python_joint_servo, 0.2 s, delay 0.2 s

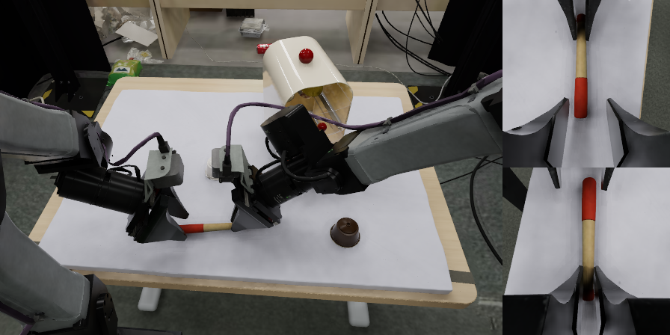R joints 53 121 71 6 -37 -29, 224 143 23, -15 82 -55, 99 17 -2, 11. L joints 14 85 36 -50 57 98, 203 232 43, 12 -83 -55, -99 -16 3, 41. Camera -116 73 557, 66 7 -75, 8 -100 -3
right.servo_j([0.932, 2.117, 1.246, 0.100, -0.652, -0.513])
right.gripper.move(0.011)
left.servo_j([0.238, 1.478, 0.634, -0.870, 0.988, 1.708])
left.gripper.move(0.041)

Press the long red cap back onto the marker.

right.gripper.move(0.000)
left.servo_j([0.228, 1.509, 0.608, -0.766, 0.987, 1.676])
left.gripper.move(0.040)
